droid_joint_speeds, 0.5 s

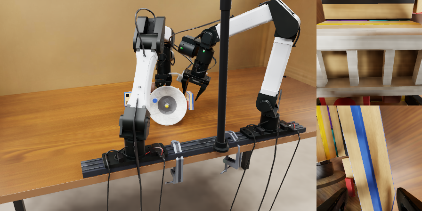R joints 42 84 59 -50 -6 79, 207 -31 109, 10 24 -96, -58 -77 -26, 49. L joints -31 131 113 -88 3 81, 311 43 81, -28 10 -96, -88 38 29, 63. Camera -722 420 517, 87 -30 -40, -33 -95 -1

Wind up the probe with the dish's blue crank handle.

[0.01, 0.00, -0.02, 0.03, 0.00, 0.01, 0.48, 0.00, -0.01, -0.01, 0.01, 0.00, 0.00, 0.76]
